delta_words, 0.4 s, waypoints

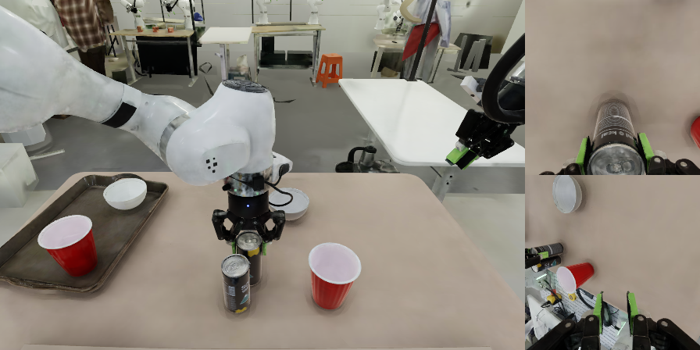R 414 317 543, -53 84 -9, 83 54 13, 30. L -24 474 438, -1 100 0, 100 1 0, 53. Camera 569, 0 55 83, 100 -1 0

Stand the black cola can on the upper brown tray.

R right 0 tipaway 0 open 1 L left 136 up 76 away 42 tipaway 0 close 40
